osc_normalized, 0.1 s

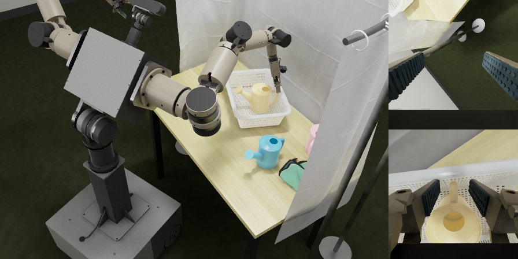R 756 -452 134, 15 -21 -96, -80 -60 0, 42. L 599 308 336, 45 -35 -82, -37 76 -53, 76. Base. Camera -649 -994 1349, 56 41 -72, 59 -80 0

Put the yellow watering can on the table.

[0.002, 0.001, -0.037, 0.000, 0.000, 0.000, -0.09, 0.000, 0.000, 0.000, 0.000, 0.000, 0.000, -1.00, 0.000, 0.000, 0.000]
